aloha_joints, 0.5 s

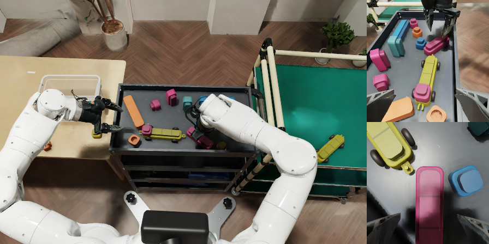R joints 14 -60 -29 -83 94 59 10, 489 -88 164, 11 14 -98, 80 -60 1, 62. L joints -27 -23 39 -79 -66 0 -68, 466 239 298, 16 -77 -62, -99 -17 -4, 67. Camera 8 -3 1199, 45 0 -89, 4 -100 3
[-0.476, -0.400, 0.682, -1.380, -1.154, -0.004, -1.189, 0.90, 0.244, -1.054, -0.508, -1.457, 1.649, 1.037, 0.170, 0.83]

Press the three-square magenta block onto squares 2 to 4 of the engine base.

[-0.476, -0.400, 0.682, -1.380, -1.154, -0.004, -1.189, 0.90, 0.168, -1.123, -0.617, -1.391, 1.672, 0.888, 0.143, 0.84]
